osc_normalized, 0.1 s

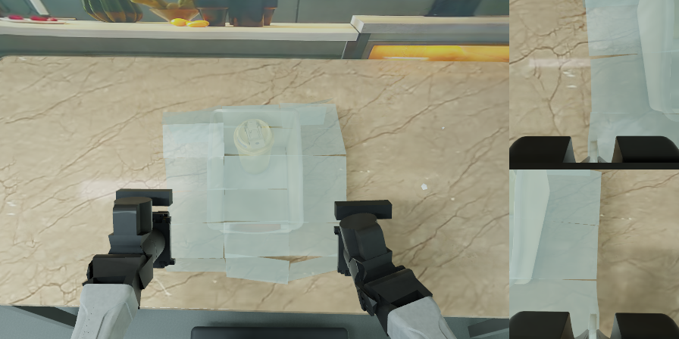R 270 -157 85, 67 -2 -74, 2 -100 4, 7. L 270 219 93, 58 -1 -81, -1 -100 0, 7. Camera 23 17 898, 47 2 -88, 1 -100 -2

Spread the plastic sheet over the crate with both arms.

[-0.002, 0.006, -0.007, 0.000, 0.000, 0.000, 1.00, 0.003, 0.000, -0.007, 0.000, 0.000, 0.000, 1.00]
